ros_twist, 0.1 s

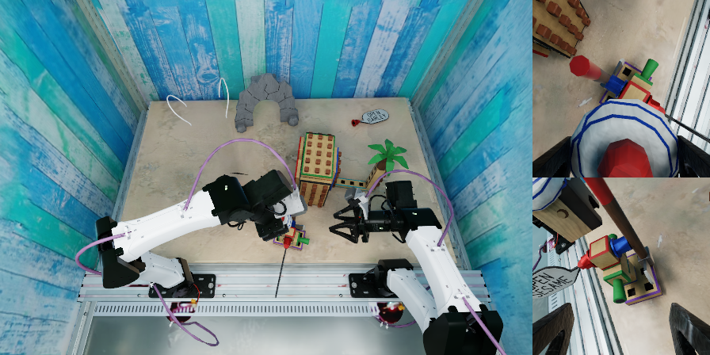R 145 -152 158, 14 88 -45, 82 -36 -44, 59. L 134 9 211, 17 -41 -90, -96 -29 -5, 67. Camera -152 25 943, 49 2 -87, 0 -100 -2

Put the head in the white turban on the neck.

right_twist: {linear: {x: 0.006, y: -0.012, z: -0.010}, angular: {x: 0.05, y: 0.07, z: -0.06}}
right_gripper: {position: 0.060}
left_twist: {linear: {x: 0.002, y: -0.004, z: -0.031}, angular: {x: 0.01, y: 0.00, z: -0.04}}
left_gripper: {position: 0.027}
